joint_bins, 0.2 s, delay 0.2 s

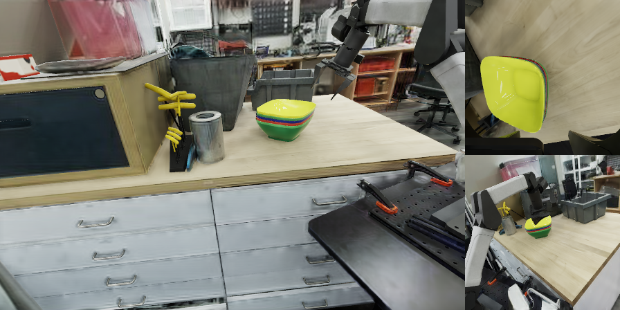R joints -9 133 139 -76 -15 51, 493 -2 189, 36 21 -91, -77 -49 -42, 74. Camera -105 582 387, 82 -32 -47, -40 -91 -8

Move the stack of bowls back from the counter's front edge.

128 128 127 128 128 128 254
